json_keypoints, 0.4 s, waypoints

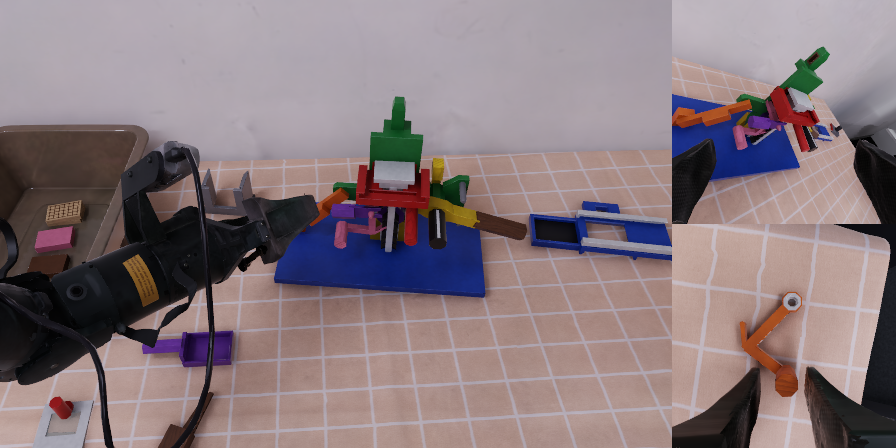R 118 -475 27, 6 -33 -94, -98 -19 0, 29. L 383 86 159, 67 -71 -22, -42 -61 67, 100. Camera 14 18 543, 68 2 -73, -1 -100 -3
{"right": {"points": [110.4, -435.9, 140.5, 142.2, -470.8, 27.5, 93.8, -480.0, 27.4]}, "left": {"points": [302.7, 171.2, 185.4, 357.5, 49.5, 199.4, 408.4, 122.5, 118.7]}}

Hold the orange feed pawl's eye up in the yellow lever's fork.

{"right": {"points": [110.0, -437.7, 136.0, 141.3, -472.7, 22.9, 92.9, -482.4, 23.3]}, "left": {"points": [302.7, 171.3, 185.3, 357.4, 49.5, 199.6, 408.6, 122.5, 118.7]}}
